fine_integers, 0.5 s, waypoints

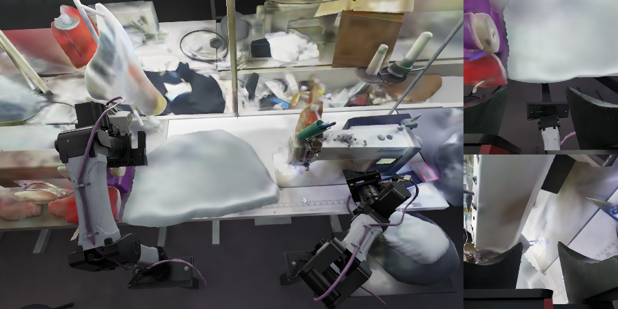R 262 -420 152, 91 -17 -38, -42 -44 -79, 56. L 275 325 313, 49 -1 -87, -1 -100 1, 87. Camera -108 10 932, 54 0 -84, -4 -100 -3
26240,-41951,15176,-18749,13164,-13907,5557,27486,32474,31295,30302,-76,7860,8700

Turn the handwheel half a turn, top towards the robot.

26072,-51774,18634,-19123,13927,-13968,6621,27493,32469,31310,30298,-75,7871,8700
